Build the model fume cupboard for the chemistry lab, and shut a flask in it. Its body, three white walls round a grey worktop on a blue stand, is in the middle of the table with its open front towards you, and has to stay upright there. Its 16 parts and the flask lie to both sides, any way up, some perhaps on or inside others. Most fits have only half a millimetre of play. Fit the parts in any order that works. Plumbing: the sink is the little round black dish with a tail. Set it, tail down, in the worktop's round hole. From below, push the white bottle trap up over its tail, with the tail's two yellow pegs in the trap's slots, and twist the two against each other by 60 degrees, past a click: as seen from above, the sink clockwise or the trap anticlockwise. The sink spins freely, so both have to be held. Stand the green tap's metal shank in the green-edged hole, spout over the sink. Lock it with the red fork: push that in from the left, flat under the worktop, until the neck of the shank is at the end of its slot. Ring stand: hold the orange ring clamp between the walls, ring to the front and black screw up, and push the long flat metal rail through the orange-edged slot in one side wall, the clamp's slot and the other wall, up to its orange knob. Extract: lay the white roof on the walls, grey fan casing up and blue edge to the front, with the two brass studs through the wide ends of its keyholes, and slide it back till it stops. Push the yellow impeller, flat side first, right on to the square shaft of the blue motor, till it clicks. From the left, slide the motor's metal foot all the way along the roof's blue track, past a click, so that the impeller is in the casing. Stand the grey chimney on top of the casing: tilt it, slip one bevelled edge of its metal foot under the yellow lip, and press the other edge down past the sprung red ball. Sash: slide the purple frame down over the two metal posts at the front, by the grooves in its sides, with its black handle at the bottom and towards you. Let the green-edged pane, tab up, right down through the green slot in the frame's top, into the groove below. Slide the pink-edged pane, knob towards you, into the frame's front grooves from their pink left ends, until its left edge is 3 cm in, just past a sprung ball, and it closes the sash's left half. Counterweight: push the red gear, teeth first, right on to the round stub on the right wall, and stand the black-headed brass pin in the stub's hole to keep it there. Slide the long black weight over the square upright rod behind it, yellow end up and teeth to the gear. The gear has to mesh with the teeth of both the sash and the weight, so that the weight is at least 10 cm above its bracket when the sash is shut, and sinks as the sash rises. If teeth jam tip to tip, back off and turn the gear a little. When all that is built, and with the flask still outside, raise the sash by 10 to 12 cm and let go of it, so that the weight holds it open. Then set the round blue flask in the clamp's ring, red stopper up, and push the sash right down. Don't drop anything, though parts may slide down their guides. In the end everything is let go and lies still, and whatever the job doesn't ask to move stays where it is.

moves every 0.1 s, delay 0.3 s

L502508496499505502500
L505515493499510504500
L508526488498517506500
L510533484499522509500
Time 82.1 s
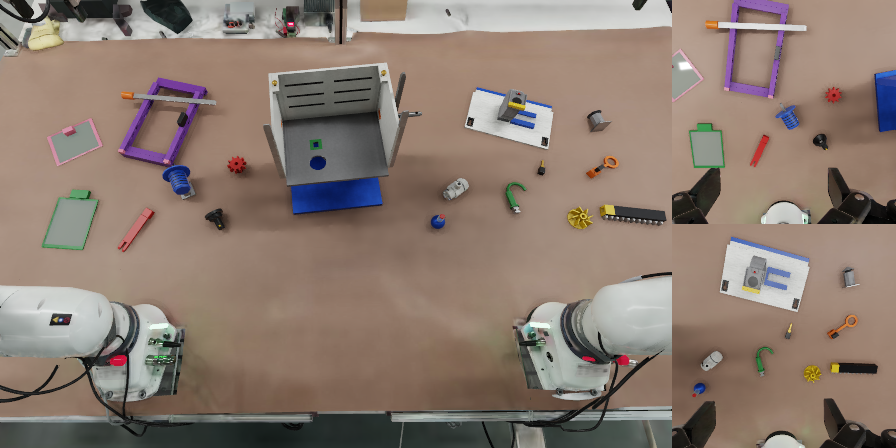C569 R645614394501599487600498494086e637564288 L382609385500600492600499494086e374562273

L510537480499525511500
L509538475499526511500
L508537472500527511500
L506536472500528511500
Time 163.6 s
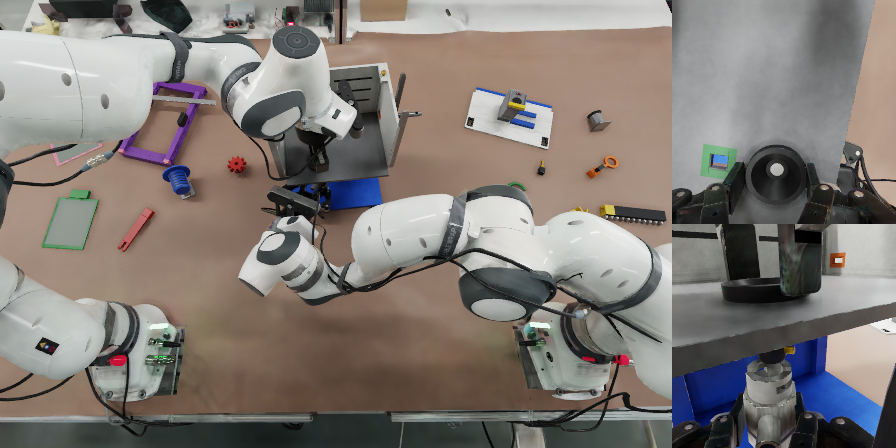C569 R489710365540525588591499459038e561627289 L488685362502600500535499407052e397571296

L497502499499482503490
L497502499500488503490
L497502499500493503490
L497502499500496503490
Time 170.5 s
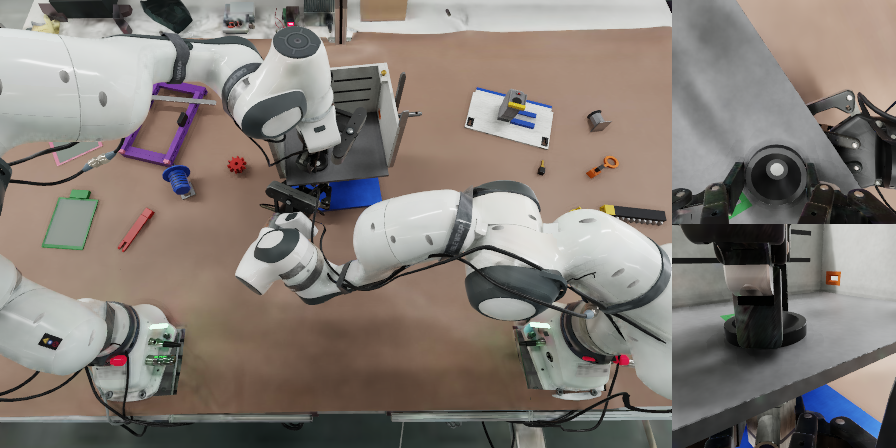C569 R490704365540524588591499458038e561624289 L488685362500600502455502411052e396572298

L498502500498502501490
L498502500498502501490
L498502500498502501490
L498502500498502501490
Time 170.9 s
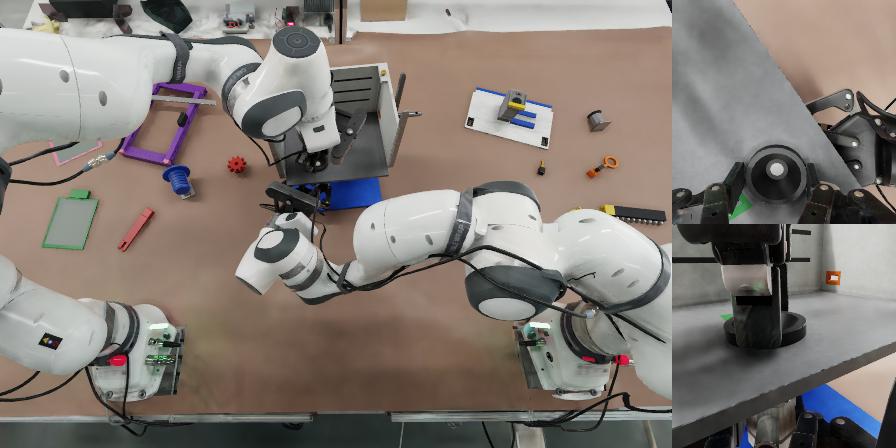C569 R490704365541524588591499458038e561624289 L488685362500600502453502412052e396572298

L498502500498502501490
L498502500498502501490
R500503500 L498502500498502501490
R500506500 L498502500
R500506500 L498502500
R500506500 L498502500
R500506500 L498502500
R500506500 L498502500
R500506500 L498502500
R500506500 L498502500
R500506500 L498502500
R500506500 L498502500
R500506500 L498502500
R500506500 L498502500
R500506500 L498502500
R500506500 L498502500
R500506500 L498502500
R500503500 L498501499499501501490
R501500500 L499500499500500500490
R501499500
R501499500500500500516 L499500499500500500515
R501499500500500500516 L499500499500500500515
R501499500500500500516 L499500499500500500515
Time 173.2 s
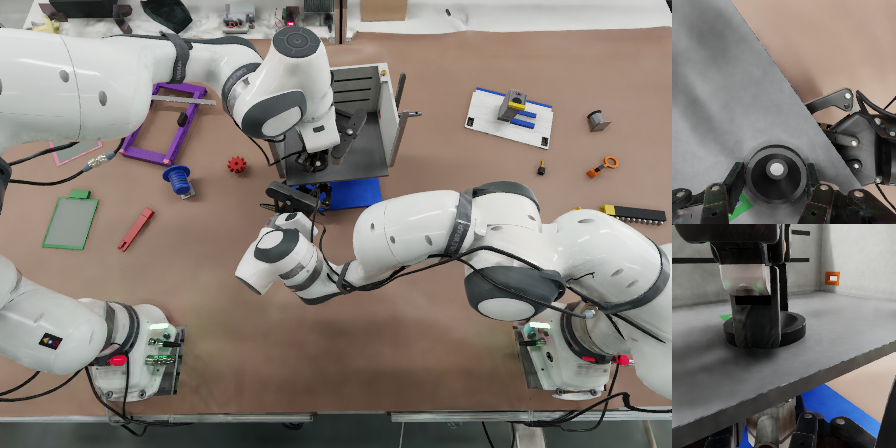C569 R490704365541524588591499458038e561624289 L488685362500600502453502412052e396572298

R499501499499499500512 L501499500500500499509
R495503498 L506493503
R500500500500500500500 L500500500500500500500
hold
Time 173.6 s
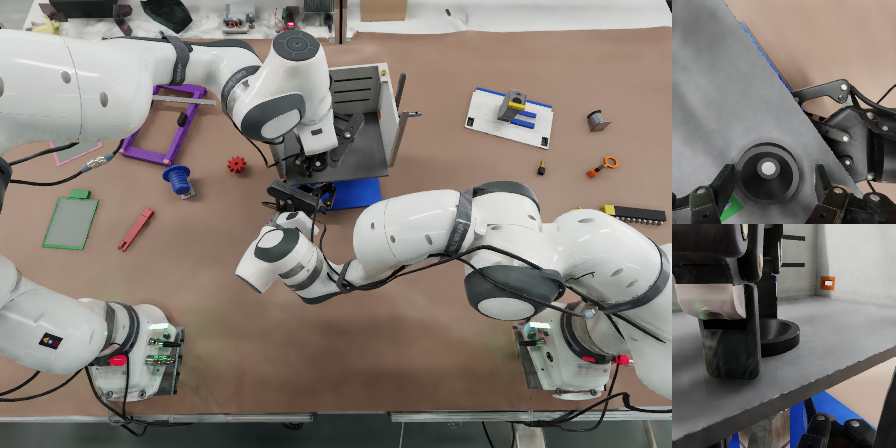C569 R492703366543523587590499456054e561624289 L486687361498600501452500412066e396572298

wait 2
R495503491 L500489500
R491506482 L500479500
R486508474499499500500 L501469500
R484510471 L502461499
R485510473 L503458498
R487509478500500501500 L506460498
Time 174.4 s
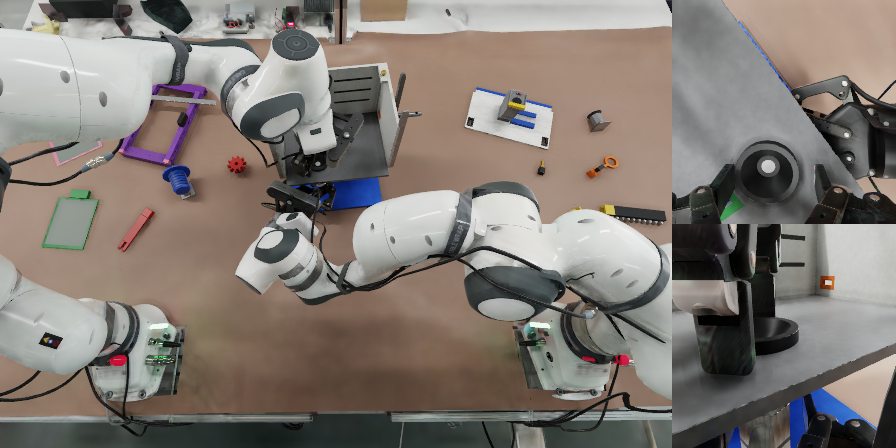C569 R490703363542523588590498457054e561625288 L485686362498600501451499413066e395571297

R491508486 L508468499
R493507489 L511471502501499497500
R494506491 L512474503501499497500
R493506490 L512474504501499496500
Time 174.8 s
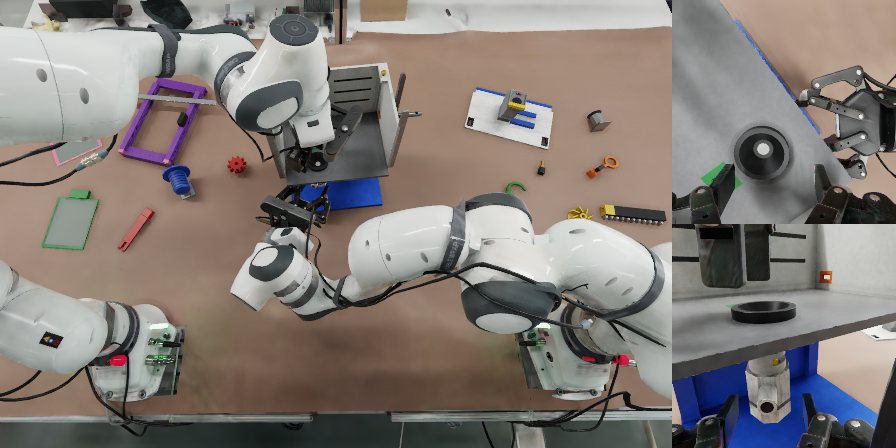C569 R487705356540523589591498459054e559627285 L483679360495600500451498413066e394570294

R493506489 L513473504501498496500
R493506487 L513472504501498496500
R493507487 L512472504501498496500
R494506489 L512474504501499496500
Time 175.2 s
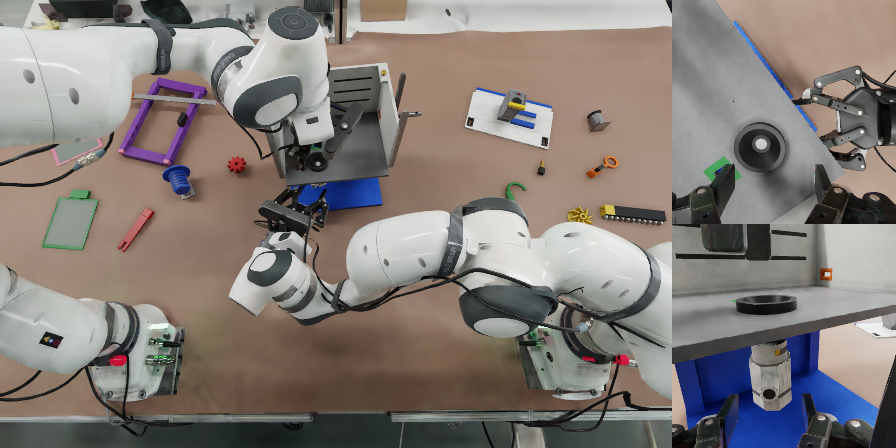C569 R485706355540523589591499459054e559628284 L483677360495600500451498413066e394569293

R495505492 L512477504501499496500
R497504495 L512480504501499497500
R498504497 L512482504501498497500
R498503497 L513482504501498497500
